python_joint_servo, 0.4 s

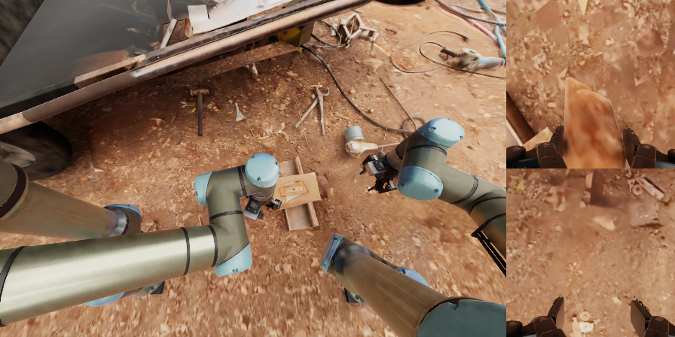R joints 61 -104 136 -122 -91 47, 349 -445 112, 0 0 -100, 97 26 0, 66. L joints 15 -83 118 -126 -90 -52, 250 -25 105, 0 -1 -100, 39 92 -1, 58. Camera 89 -14 759, 43 3 -90, 3 -100 -2
right.servo_j([1.060, -1.811, 2.375, -2.136, -1.583, 0.815])
right.gripper.move(0.066)
left.servo_j([0.261, -1.444, 2.061, -2.206, -1.576, -0.903])
left.gripper.move(0.058)

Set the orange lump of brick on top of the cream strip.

right.gripper.move(0.065)
left.servo_j([0.306, -1.190, 1.732, -2.122, -1.577, -0.109])
left.gripper.move(0.018)
